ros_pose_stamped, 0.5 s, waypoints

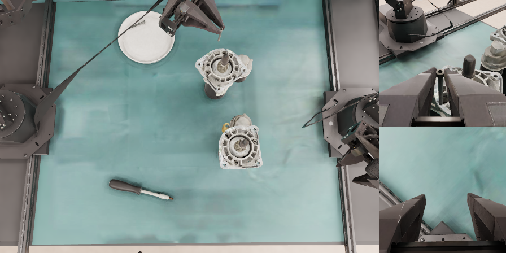R -139 -327 200, -29 30 -91, 71 70 1, 39. L 160 -54 245, -60 -78 -17, -79 62 -2, 7. Camera -164 13 799, 19 -2 -98, 1 -100 2
right_pose: {position: {x: -0.1389, y: -0.3272, z: 0.2005}, orientation: {x: -0.375, y: -0.902, z: -0.084, w: 0.195}}
right_gripper: {position: 0.0389}
left_pose: {position: {x: 0.1597, y: -0.0539, z: 0.2448}, orientation: {x: 0.331, y: -0.691, z: 0.288, w: 0.575}}
left_gripper: {position: 0.0068}

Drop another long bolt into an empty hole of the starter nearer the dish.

right_pose: {position: {x: -0.1389, y: -0.3272, z: 0.2005}, orientation: {x: -0.374, y: -0.903, z: -0.085, w: 0.195}}
right_gripper: {position: 0.0402}
left_pose: {position: {x: 0.1450, y: -0.0708, z: 0.2381}, orientation: {x: 0.338, y: -0.694, z: 0.277, w: 0.572}}
left_gripper: {position: 0.0000}
